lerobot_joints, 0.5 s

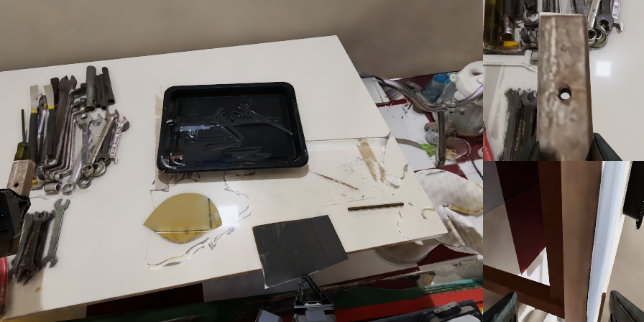R joints 100 122 46 -52 60 38, 114 -115 -7, 91 -15 -39, 39 -1 92, 55. L joints 10 63 51 -39 6 7, 303 353 170, 63 0 -78, 0 -100 0, 30. Camera 48 28 614, 52 -10 -85, -18 -98 1
{"right_j1.pos": 99.6, "right_j2.pos": 121.9, "right_j3.pos": 46.2, "right_j4.pos": -52.1, "right_j5.pos": 60.4, "right_j6.pos": 38.5, "right_grip.pos": 56, "left_j1.pos": 9.7, "left_j2.pos": 63.4, "left_j3.pos": 51.2, "left_j4.pos": -39.4, "left_j5.pos": 6.3, "left_j6.pos": 7.4, "left_grip.pos": 30}

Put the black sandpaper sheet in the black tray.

{"right_j1.pos": 95.2, "right_j2.pos": 118.9, "right_j3.pos": 45.1, "right_j4.pos": -45.7, "right_j5.pos": 67.0, "right_j6.pos": 30.4, "right_grip.pos": 55, "left_j1.pos": 9.7, "left_j2.pos": 63.4, "left_j3.pos": 51.2, "left_j4.pos": -39.4, "left_j5.pos": 6.3, "left_j6.pos": 7.4, "left_grip.pos": 0}
